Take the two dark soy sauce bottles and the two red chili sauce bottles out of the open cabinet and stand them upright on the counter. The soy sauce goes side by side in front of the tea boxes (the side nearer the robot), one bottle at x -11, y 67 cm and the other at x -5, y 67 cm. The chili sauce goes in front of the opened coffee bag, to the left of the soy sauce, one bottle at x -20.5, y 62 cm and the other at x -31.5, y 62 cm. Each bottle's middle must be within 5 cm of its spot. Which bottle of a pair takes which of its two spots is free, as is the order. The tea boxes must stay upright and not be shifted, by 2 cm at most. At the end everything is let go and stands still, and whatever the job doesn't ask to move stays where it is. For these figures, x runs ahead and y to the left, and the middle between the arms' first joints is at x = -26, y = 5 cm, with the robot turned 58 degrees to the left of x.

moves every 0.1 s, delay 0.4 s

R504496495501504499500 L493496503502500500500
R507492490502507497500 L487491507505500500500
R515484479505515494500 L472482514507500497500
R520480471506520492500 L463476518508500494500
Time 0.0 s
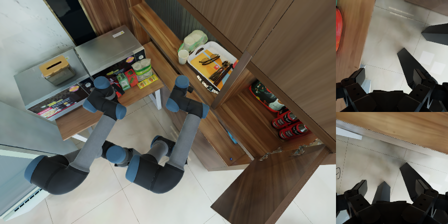C569 R519752366500600500577500436085 L410754363500600496575497434085

R527474461508527490500 L453470521509500492500
R530471457507530488500 L452469522510500492500
R532469454506532487495 L448468521510501491500
R532469454505532486495 L447469520509501491500
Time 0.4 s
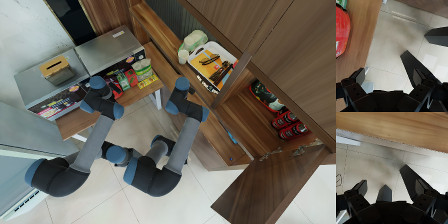C569 R524747360507600506566500425085 L402749367503600503575500434085

R532469453504531485491 L444471514509501490500
R532468452503531485495 L443474509510500490500
R533468452501531485491 L441478499510500490500
R533467451499532485495 L441482492510500491500
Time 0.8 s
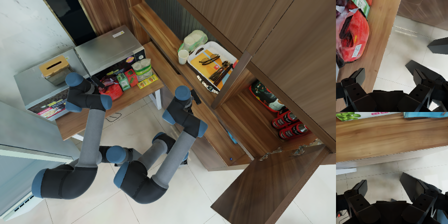C569 R536736345525596508533500406080 L384737374514598516574500433085

R533467451497532484490 L440486484509500491500
R532466451496531484495 L440488480509501491500
R535464450495529484490 L441490477508501491500
R538461449494528485495 L442491476508501491500
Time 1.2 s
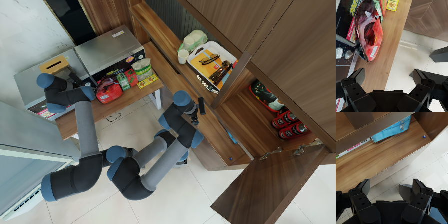C569 R548724328545589498494500400071 L363728374525593528574500433085

R546458453493521486491 L445493477507500492500
R552457458492514487495 L447493478507500492500
R561457473492501488500 L460495483506500494500
R566458485492494489500 L471496487504500495500
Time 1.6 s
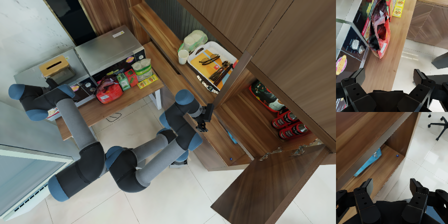C569 R560712313556580477462500407063 L344724367533587537574501432085

R571460500493485490500 L487499493502500498500
R572463506494482490500 L494500497
R573465512495480489500
R573466515496480489500
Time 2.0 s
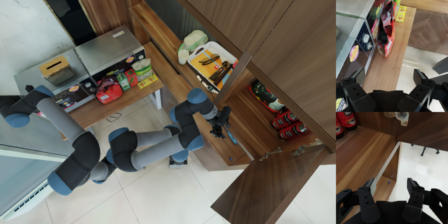C569 R583694300567565463451500413056 L326721359541579545574501432085

R573466518497480488500
R573467520497480488500
R567471520498482489500
R561475519498485490500
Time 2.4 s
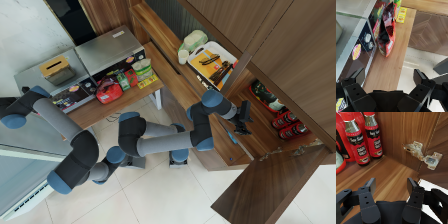C569 R608681305582552477473500404056 L325721358541579546574501432085

R544482514499489493500
R532488510500492495500
R515495504500496498500
R507499501
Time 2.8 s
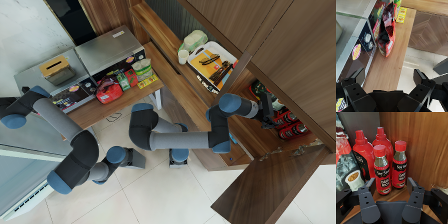C569 R632669313592539496496500400056 L325721358541579546574501432085

R501502500
R501502500
R501502500
R501502500
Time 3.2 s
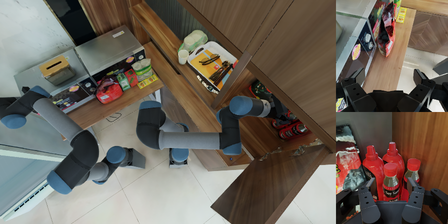C569 R640665316594534503503500400056 L325721358541579545574501432085

R501502500
R501502500
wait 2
R507506500
R514511500
R526518501500498500500
R533522501500497500500
R534520501500497500500
R530515501
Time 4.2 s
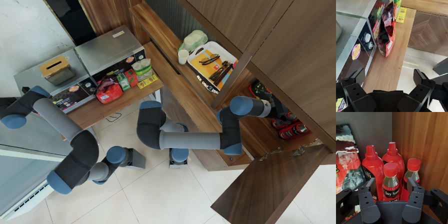C569 R643667316594534503503500400056 L325721358541579545574500432085

R522508500
R517505501
R509501500500500499460
R504499501500500499460
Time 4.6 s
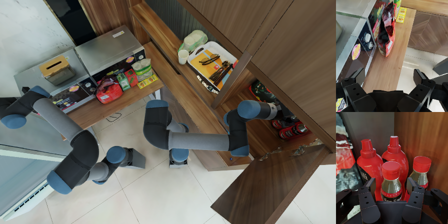C569 R653674316594535505506500400056 L325721358541579545574500432085

R500498500500500499460
R500499500500500500461
R500498500500500500464
R500498500500500500464
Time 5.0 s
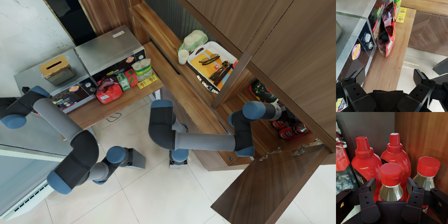C569 R658676317594535505506500400047 L325721358541579545574500432085

R500499500500500500464
hold
hold
R495491498
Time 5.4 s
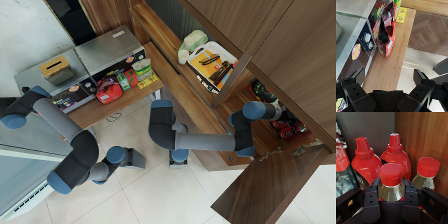C569 R658676317594535505506500400036 L325721358541579545574500432085

R491484496500502500490
R478480492500505499490
R468481490500508499490
R450489484500511499490
R440496480500514500490
R431503477500516500490
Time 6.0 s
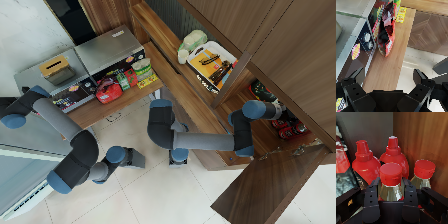C569 R656673316594535504504500400036 L325721358541579545574500432085

R430503477500516500490
R432501479500516500490
R435499480500516500490
R450498486500513500490
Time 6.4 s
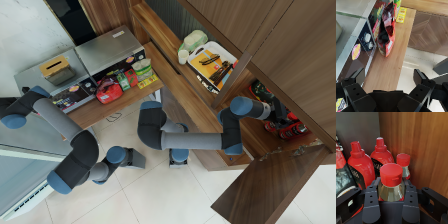C569 R639670309593534490490500401036 L325721358541579545574500432085

R462499490500509500490
R482499496500504500490
R491500499
hold
